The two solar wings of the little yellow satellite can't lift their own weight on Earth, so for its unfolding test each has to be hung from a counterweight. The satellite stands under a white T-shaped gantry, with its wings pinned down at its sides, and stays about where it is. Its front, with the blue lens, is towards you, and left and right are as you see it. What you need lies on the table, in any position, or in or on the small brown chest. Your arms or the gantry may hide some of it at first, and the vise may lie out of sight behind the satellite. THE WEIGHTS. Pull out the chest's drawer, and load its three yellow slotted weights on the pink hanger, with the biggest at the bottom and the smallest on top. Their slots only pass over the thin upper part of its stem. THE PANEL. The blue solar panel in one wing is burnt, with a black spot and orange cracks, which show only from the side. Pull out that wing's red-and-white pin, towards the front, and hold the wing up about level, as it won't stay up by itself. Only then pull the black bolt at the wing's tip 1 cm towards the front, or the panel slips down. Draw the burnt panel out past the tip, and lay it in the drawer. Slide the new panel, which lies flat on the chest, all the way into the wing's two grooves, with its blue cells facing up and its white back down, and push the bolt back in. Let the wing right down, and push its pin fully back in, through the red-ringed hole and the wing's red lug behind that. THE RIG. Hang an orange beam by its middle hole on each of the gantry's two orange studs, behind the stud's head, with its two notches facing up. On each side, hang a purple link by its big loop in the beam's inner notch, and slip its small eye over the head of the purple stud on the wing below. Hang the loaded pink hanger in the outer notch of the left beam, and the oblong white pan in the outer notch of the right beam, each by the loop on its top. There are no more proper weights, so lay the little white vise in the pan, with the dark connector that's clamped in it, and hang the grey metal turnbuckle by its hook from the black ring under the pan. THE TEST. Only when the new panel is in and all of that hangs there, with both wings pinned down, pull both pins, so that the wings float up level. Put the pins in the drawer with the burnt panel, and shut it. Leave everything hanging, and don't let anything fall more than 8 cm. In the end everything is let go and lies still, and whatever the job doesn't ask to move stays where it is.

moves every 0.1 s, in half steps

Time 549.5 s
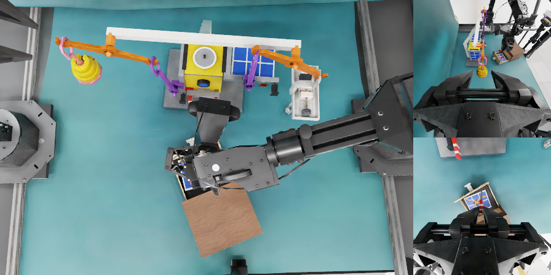C579 R501672270500598518599502487007 L428619311586551496497498400049

R508542503502502494494
R509546505502502494494
R509548505502502494494
R511536506501502496494
R511534506502502494494
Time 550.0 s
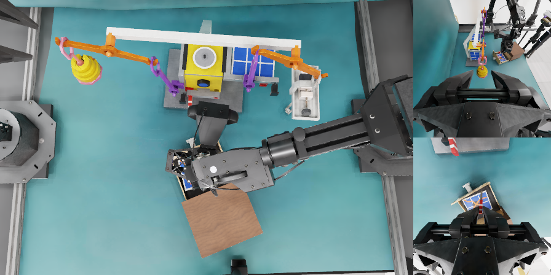C579 R501677270500598517599502487007 L428619311586551496497498400049

R511534506502502494494
R511534506502502494494
R509532505
R509532505
R511530506
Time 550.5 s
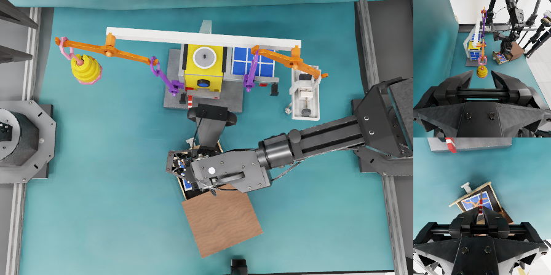C579 R501681269501599517599502487007 L428619311586551496497498400049

R511522506
R512518507
R512520507
R512518504
R512516504
R511516506
R511516506
R511516506
R512518507
R511518506
